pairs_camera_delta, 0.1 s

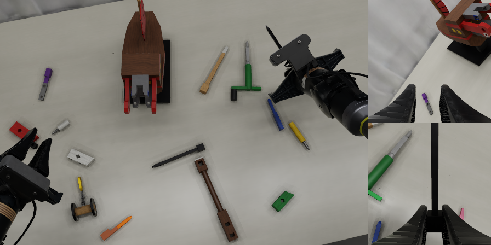R 242 -115 892, -4 -30 95, 82 -55 -14, 14. L -253 32 708, 24 -75 61, 64 59 48, 24. Camera 904, 0 -33 -94

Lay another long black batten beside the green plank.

R: position x=-54 y=-39 z=-24 rotation rx=+11.6 ry=+0.5 rz=-19.5 grip=-14 | L: position x=-3 y=-35 z=-59 rotation rx=+4.3 ry=+3.3 rz=-12.4 grip=-2
